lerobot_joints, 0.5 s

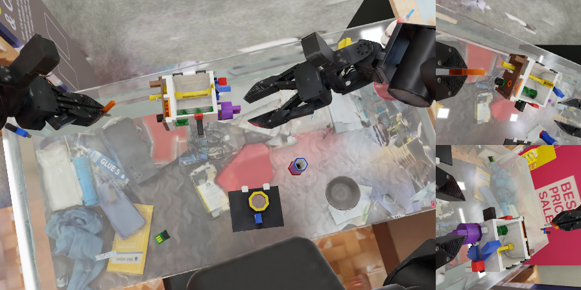R joints 60 -121 -30 -108 -79 -9 41, 394 -106 98, -2 86 -51, 97 -10 -22, 48. L joints -78 64 -66 -107 39 55 -69, 451 199 142, -3 -56 -82, -96 -21 18, 8. Camera 167 23 961, 20 -5 -98, -24 -97 0
{"right_j1.pos": 60.4, "right_j2.pos": -121.0, "right_j3.pos": -30.5, "right_j4.pos": -107.6, "right_j5.pos": -79.0, "right_j6.pos": -9.4, "right_j7.pos": 41.5, "right_grip.pos": 47, "left_j1.pos": -77.8, "left_j2.pos": 63.6, "left_j3.pos": -66.4, "left_j4.pos": -107.1, "left_j5.pos": 39.5, "left_j6.pos": 54.6, "left_j7.pos": -68.7, "left_grip.pos": 7}

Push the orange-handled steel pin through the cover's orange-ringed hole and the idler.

{"right_j1.pos": 63.6, "right_j2.pos": -123.0, "right_j3.pos": -31.5, "right_j4.pos": -105.0, "right_j5.pos": -79.8, "right_j6.pos": -11.6, "right_j7.pos": 40.9, "right_grip.pos": 47, "left_j1.pos": -70.5, "left_j2.pos": 58.3, "left_j3.pos": -64.0, "left_j4.pos": -91.5, "left_j5.pos": 51.4, "left_j6.pos": 51.6, "left_j7.pos": -71.6, "left_grip.pos": 0}
